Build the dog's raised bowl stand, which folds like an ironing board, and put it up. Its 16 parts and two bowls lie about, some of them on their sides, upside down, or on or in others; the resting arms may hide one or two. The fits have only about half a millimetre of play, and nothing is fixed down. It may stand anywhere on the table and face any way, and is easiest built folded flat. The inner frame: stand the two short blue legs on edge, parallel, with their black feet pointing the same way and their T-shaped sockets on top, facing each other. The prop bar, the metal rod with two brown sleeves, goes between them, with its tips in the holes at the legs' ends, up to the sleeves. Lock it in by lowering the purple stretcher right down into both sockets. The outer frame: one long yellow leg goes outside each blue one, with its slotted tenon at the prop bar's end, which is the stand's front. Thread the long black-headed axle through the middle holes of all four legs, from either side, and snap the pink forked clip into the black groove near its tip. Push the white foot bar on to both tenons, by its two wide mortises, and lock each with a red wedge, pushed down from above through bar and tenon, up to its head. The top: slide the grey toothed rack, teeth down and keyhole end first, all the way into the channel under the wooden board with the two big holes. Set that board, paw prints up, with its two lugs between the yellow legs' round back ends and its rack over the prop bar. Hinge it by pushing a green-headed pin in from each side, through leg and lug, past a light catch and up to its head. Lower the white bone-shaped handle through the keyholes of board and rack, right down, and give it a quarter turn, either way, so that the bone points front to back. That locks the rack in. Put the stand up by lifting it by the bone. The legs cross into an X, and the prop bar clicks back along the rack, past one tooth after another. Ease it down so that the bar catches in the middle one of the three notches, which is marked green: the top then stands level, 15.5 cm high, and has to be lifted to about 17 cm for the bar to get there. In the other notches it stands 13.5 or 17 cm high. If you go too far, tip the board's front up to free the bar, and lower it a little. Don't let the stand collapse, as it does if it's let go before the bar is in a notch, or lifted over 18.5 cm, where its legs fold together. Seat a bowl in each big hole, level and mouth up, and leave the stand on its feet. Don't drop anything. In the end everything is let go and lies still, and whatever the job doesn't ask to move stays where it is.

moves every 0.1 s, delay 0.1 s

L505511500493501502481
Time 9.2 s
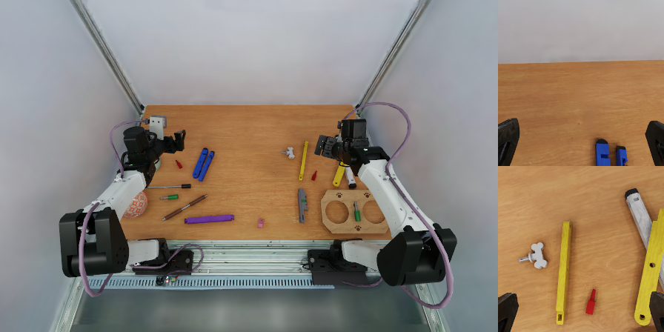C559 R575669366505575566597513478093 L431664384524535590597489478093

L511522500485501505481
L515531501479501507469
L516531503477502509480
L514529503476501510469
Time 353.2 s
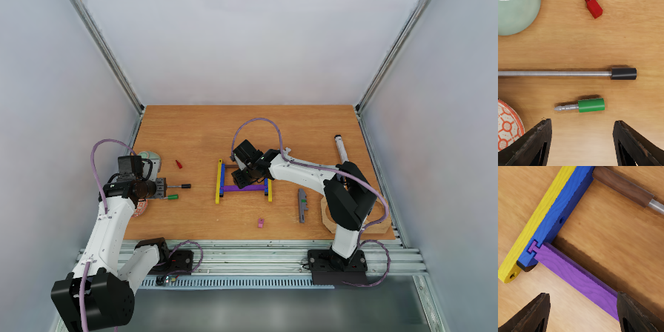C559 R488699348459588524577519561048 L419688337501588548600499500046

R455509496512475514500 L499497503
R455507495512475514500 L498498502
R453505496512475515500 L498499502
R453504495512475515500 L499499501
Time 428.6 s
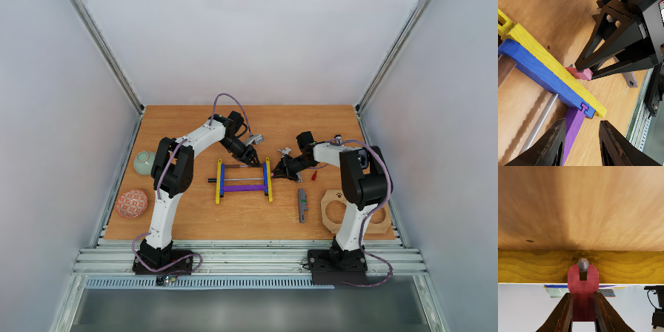C559 R525708357426568496506500400015 L511696362568566468542429444026

R500496499
R500496499
R500496499
R500496499
R500496499
R500496499
R500496500
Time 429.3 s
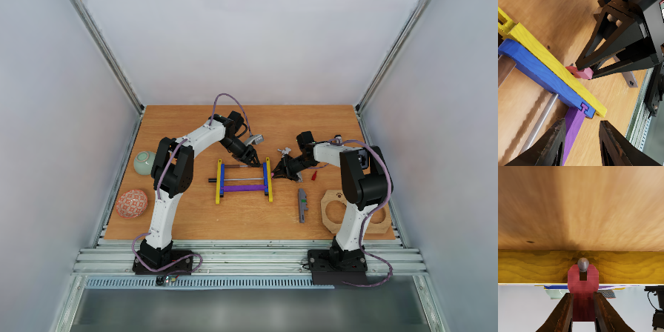C559 R526708357428569496505500400015 L511696362568566468542429444026

R499496500
R499496500
R498496500
R498496500
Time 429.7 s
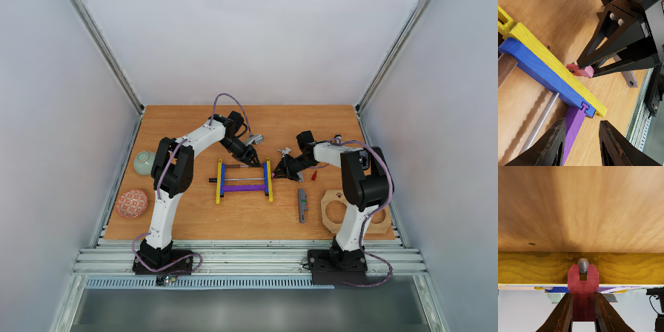C559 R526708357429571497504499400015 L511696362568566468542429444026

R497497500
R497497500
R497494500
R497492500
R497490500
R496488500
R495488501500500503490
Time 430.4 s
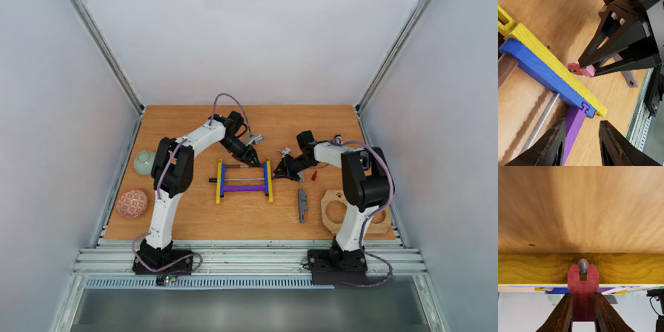C559 R527708357431572496504498400015 L511696362568566468542429444026

R494488502501499504490
R494489504501499504490
R494489504502499504490
R493489505502499504490
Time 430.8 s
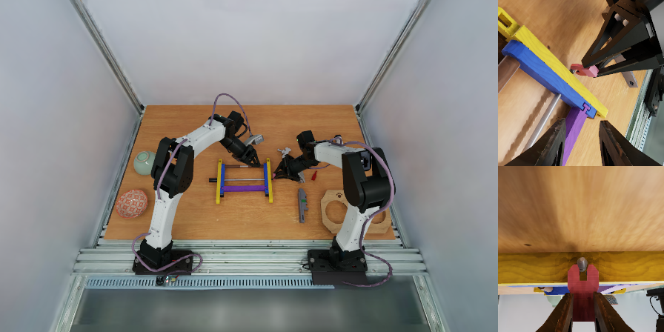C559 R527708356431573496503497400015 L511696362568566468542429444026

R493490505503499505490
R493490505503499505490
R494491504503499504490
R494492504502499504490
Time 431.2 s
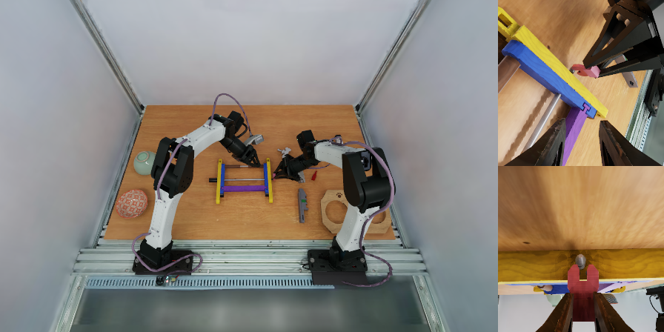C559 R527707356431572495503496400015 L511696362568566468542429444026

R495494504502499503490
R496497502502499502490
R498499501
hold
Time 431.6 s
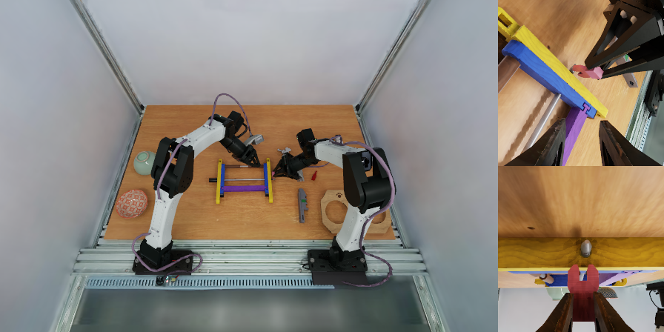C559 R526705357429570496504498400015 L511696362568566468542429444026

hold
hold
hold
hold
